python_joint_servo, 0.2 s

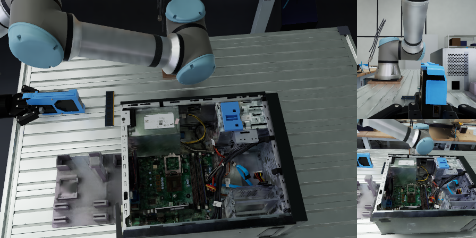R joints 4 -25 56 -30 -85 -2, 183 -441 63, 2 100 0, 100 -2 0, 25. Camera 751 -93 974, -46 4 -89, 10 100 0
arm.servo_j([0.069, -0.436, 0.983, -0.517, -1.484, -0.037])
arm.gripper.move(0.025)

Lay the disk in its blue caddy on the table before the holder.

arm.servo_j([0.070, -0.430, 0.982, -0.525, -1.483, -0.038])
arm.gripper.move(0.005)
